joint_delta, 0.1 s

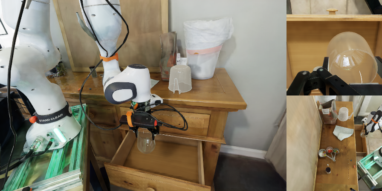R joints -19 24 -3 -156 -21 180 -55, 350 -107 -126, -1 0 -100, -82 57 1, 76. Camera 234 -586 355, 23 85 -47, 95 -31 -10

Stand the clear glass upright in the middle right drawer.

R542595470548505559513461
